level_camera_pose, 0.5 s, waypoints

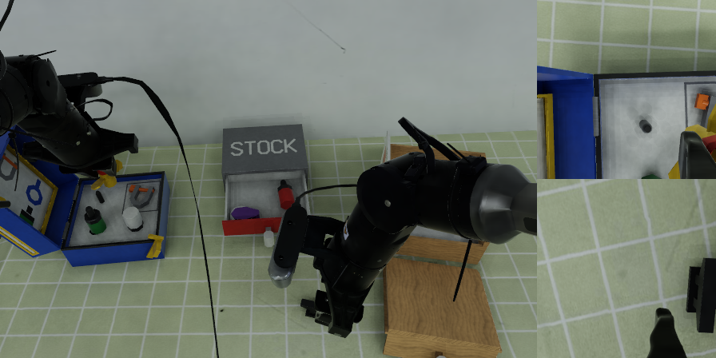R 55 519 267, -23 97 4, 23 2 97, 47. L -258 465 451, 1 93 37, 100 -3 5, 19. Camera 581, -3 74 67, 100 4 0
R514630317477597504523502597047 L436616363501593537600497505019

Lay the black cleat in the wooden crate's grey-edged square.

R516631318483598504526500597048 L429621363497594534600500509015
